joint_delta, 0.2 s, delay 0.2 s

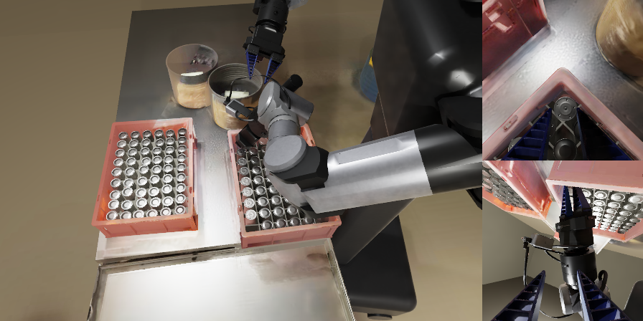R joints -11 -76 22 -90 -145 65 -32, 317 -221 285, 17 86 -48, -95 1 -31, 44. L joints -66 11 -82 -83 29 66 21, 355 -125 101, 43 -25 -87, -51 -86 0, 35. Camera 296 468 860, 6 -57 -82, -99 -10 0

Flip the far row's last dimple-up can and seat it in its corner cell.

R500500500500500500500501 L488549514355506592460501
